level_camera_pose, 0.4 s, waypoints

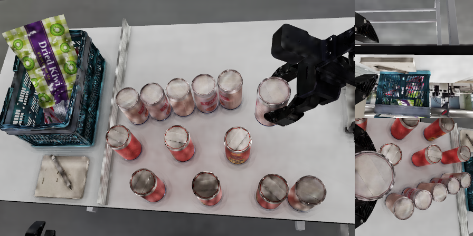R 96 650 297, -52 85 9, 19 1 98, 64. L -494 833 53, 7 31 95, 3 -95 30, 54. Camera 866, -15 91 38, 99 16 0
R524663324448585509519501598064 L376708263507531595503405530054

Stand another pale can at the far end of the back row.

R524664311447585504509501600048 L376708263507530595503405530055
